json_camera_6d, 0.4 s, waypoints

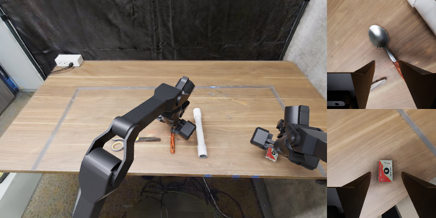R 405 144 646, 30 28 91, 84 38 -39, 57. L 27 64 725, 0 39 92, 79 56 -24, 46. Camera 632, -2 -68 -73
{"right": {"position": [0.405, 0.144, 0.646], "rotation": [0.460, -0.879, 0.122, 0.837, 0.384, -0.390], "gripper": 0.057}, "left": {"position": [0.027, 0.064, 0.725], "rotation": [0.611, -0.728, 0.312, 0.792, 0.563, -0.237], "gripper": 0.046}}

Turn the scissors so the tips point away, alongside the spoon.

{"right": {"position": [0.405, 0.144, 0.646], "rotation": [0.460, -0.879, 0.123, 0.837, 0.384, -0.391], "gripper": 0.058}, "left": {"position": [-0.043, 0.068, 0.718], "rotation": [0.879, -0.385, 0.280, 0.475, 0.751, -0.458], "gripper": 0.046}}
